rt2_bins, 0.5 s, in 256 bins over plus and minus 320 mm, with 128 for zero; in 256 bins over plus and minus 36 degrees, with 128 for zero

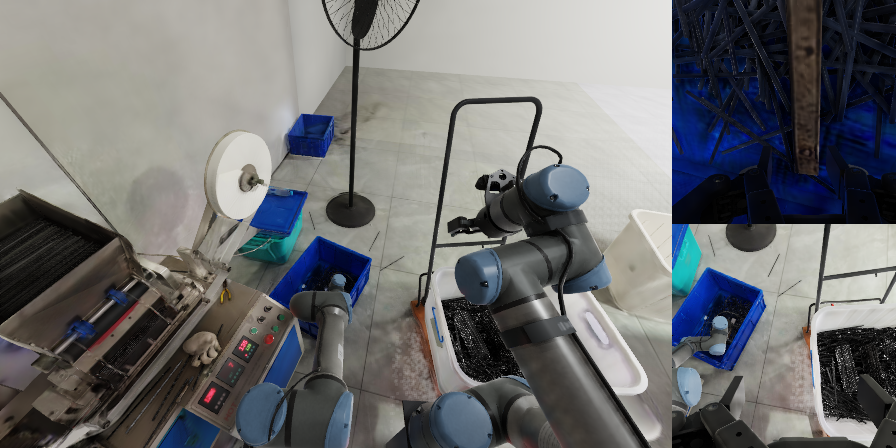R 376 -281 1113, 48 0 -88, -1 -100 -1, 88. L 657 159 80, -12 29 -95, -35 -91 -23, 45. Camera -118 43 1648, 69 4 -72, 5 -100 -1

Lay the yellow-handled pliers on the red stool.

0 128 128 128 128 128 128 0 128 128 148 128 128 128 124
